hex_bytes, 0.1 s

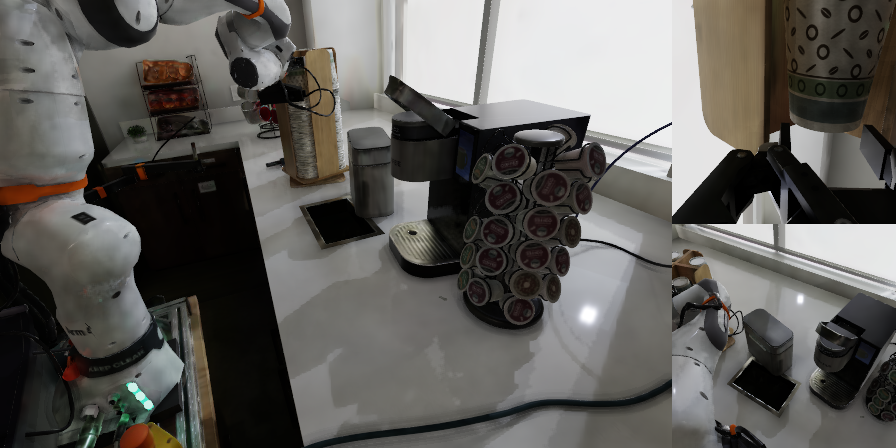R -149 58 1176, 21 1 98, -98 1 21, 55. Camera 495, -4 49 87, 100 9 0

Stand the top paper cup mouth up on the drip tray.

8027F681B800800800601
